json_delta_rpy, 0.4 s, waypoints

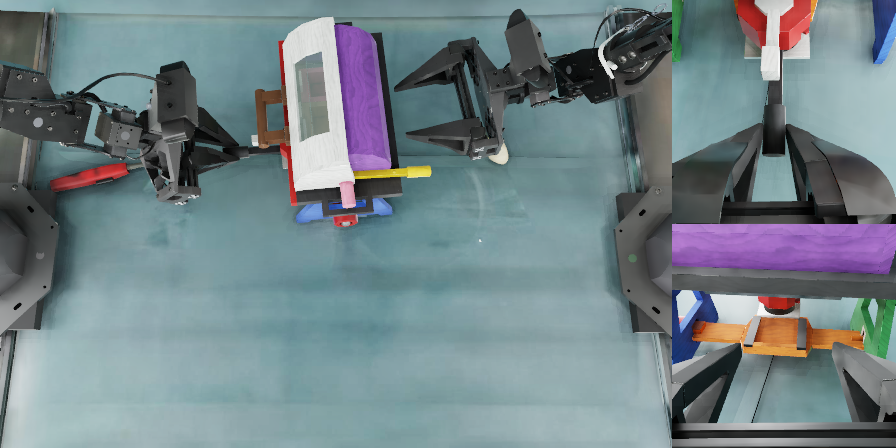R 187 -96 86, -18 98 -10, 98 18 1, 61. L 141 145 53, 10 -72 -69, -99 -13 -1, 14. Camera -155 2 783, 26 0 -97, 1 -100 0

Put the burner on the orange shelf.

{"right": {"rotation": {"roll": 0.1, "pitch": -0.1, "yaw": 0.0}, "grip": 0.93}, "left": {"position": {"x": 3.8, "y": -4.3, "z": 1.0}, "rotation": {"roll": 0.0, "pitch": 0.1, "yaw": 0.6}, "grip": 0.00}}
